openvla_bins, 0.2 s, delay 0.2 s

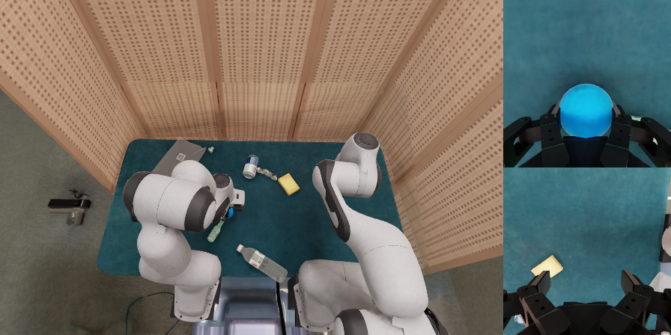R 304 78 1048, -4 47 88, -8 88 -47, 85. L -119 207 1292, -2 49 87, -4 87 -49, 50. Camera 1268, 2 -49 -87

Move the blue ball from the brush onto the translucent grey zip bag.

128 128 128 128 128 128 255 128 116 105 127 128 128 31
